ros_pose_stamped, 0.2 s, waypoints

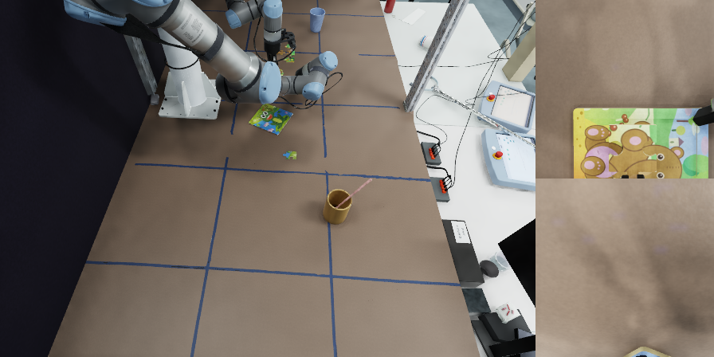R 432 93 19, -53 40 -75, -60 -80 0, 0. L 355 151 58, 0 0 -100, 27 -96 0, 10. Camera 408 -1134 1004, -3 57 -82, 100 5 0
right_pose: {position: {x: 0.4319, y: 0.0928, z: 0.0193}, orientation: {x: -0.887, y: 0.297, z: 0.334, w: 0.114}}
right_gripper: {position: 0.0002}
left_pose: {position: {x: 0.3552, y: 0.1514, z: 0.0579}, orientation: {x: 0.991, y: 0.135, z: 0.000, w: 0.001}}
left_gripper: {position: 0.0099}

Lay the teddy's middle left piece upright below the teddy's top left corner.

right_pose: {position: {x: 0.4319, y: 0.0890, z: 0.0153}, orientation: {x: -0.887, y: 0.300, z: 0.334, w: 0.111}}
right_gripper: {position: 0.0004}
left_pose: {position: {x: 0.3559, y: 0.1515, z: 0.0591}, orientation: {x: 0.991, y: 0.137, z: 0.000, w: 0.002}}
left_gripper: {position: 0.0000}
